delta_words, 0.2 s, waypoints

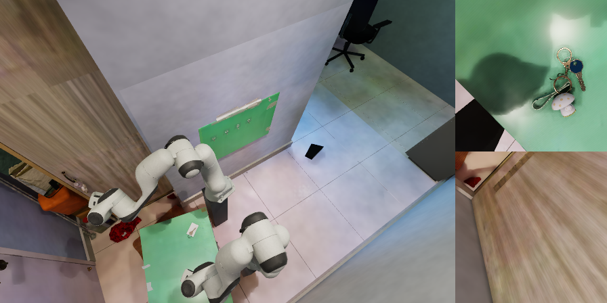R -635 1227 423, -17 75 64, -94 -32 13, 43. L -131 1423 17, 15 98 14, -91 8 41, 67. Camera 1671, 0 86 50, 100 0 0

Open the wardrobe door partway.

R left 45 up 3 away 7 tipaway 7 ccw 6 tipright 3 open 2 L left 2 down 33 away 10 ccw 7 tipright 1 open 3
